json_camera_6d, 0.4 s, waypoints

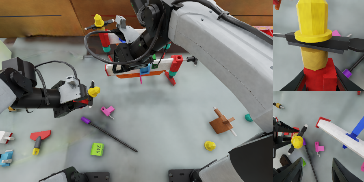R -48 -72 428, -59 33 73, 69 -26 68, 45. L -196 33 490, 52 10 85, 30 91 -29, 35. Camera 553, 0 -43 -90
{"right": {"position": [-0.048, -0.072, 0.428], "rotation": [-0.419, -0.905, 0.071, 0.687, -0.265, 0.677], "gripper": 0.045}, "left": {"position": [-0.196, 0.033, 0.490], "rotation": [0.799, -0.406, -0.444, 0.301, 0.909, -0.289], "gripper": 0.035}}

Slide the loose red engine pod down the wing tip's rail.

{"right": {"position": [-0.085, -0.050, 0.429], "rotation": [-0.481, -0.876, -0.026, 0.501, -0.300, 0.812], "gripper": 0.047}, "left": {"position": [-0.193, 0.019, 0.489], "rotation": [0.774, -0.396, -0.493, 0.310, 0.917, -0.250], "gripper": 0.000}}
